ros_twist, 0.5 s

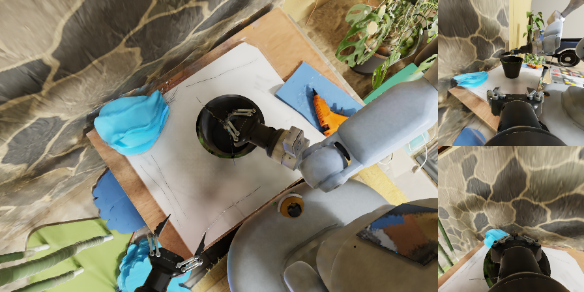R 455 76 159, 86 45 -24, 45 -89 -8, 0. L 253 257 104, 49 -77 -42, -84 -54 0, 93. Camera 244 174 1008, 14 -9 -99, -53 -85 0

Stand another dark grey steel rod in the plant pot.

right_twist: {linear: {x: 0.009, y: -0.003, z: 0.014}, angular: {x: -0.02, y: 0.00, z: 0.02}}
right_gripper: {position: 0.022}
left_twist: {linear: {x: 0.000, y: 0.000, z: 0.000}, angular: {x: 0.00, y: 0.00, z: 0.00}}
left_gripper: {position: 0.093}
